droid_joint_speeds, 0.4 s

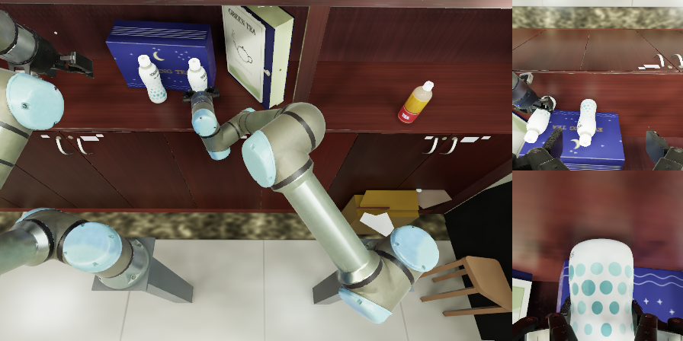R joints 132 -28 73 -199 -117 13, 665 218 68, 89 20 -41, -22 97 0, 59. L joints 72 -126 113 -105 -83 -16, 378 450 411, 47 -1 -88, 0 100 -2, 87. Camera -181 1 947, 48 -1 -88, 0 -100 1

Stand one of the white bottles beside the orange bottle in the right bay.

[-0.01, 0.00, 0.00, -0.01, 0.02, -0.01, 0.84, 0.00, 0.00, 0.00, 0.00, 0.00, 0.00, 0.00]
